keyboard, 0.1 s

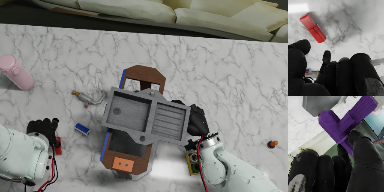R 86 980 298, -98 0 21, -21 0 -98, 21, tips 18 -134 185, 13 -161 183, -10 -138 116, 10 -132 107, 20 -121 92. L -323 1065 228, 34 94 -9, -42 24 87, 39, tips -9 130 194, -4 179 199, -10 135 108, 3 134 100, 19 124 93. Camera 1122, 0 94 34, 100 0 0

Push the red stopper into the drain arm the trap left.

R> x21 L> d1 f1 s1 e4 z3
